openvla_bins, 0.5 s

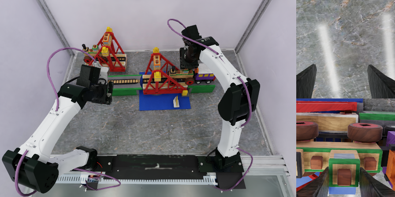R 196 -161 855, 0 -1 100, 100 -4 0, 31. L -204 -1 776, 13 -9 99, 98 15 -12, 55. Camera 850, -3 -49 -87

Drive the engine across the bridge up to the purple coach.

106 128 128 128 128 128 50 128 128 128 128 128 128 165
